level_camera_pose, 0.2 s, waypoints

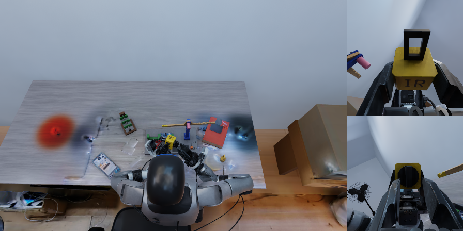R 14 826 306, -68 -45 59, 30 56 77, 29. L -32 813 329, 45 -80 39, -30 -54 -78, 46. Camera 1049, -2 87 50, 100 2 0
R503707327432455559530556577029 L492703332545420539470446422046

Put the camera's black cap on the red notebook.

R501705328432455558529556578028 L492703332545419539469446422002
